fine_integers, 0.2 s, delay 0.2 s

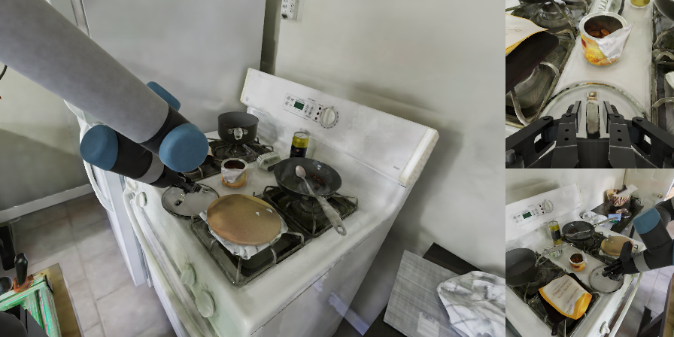R 459 174 63, 69 18 -70, 24 -97 -2, 27. Camera 221 -357 492, 55 64 -54, 78 -62 7
45891,17368,6264,-27843,-3208,-11594,2684

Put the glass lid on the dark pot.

45916,17422,8799,-27818,-3250,-11586,0
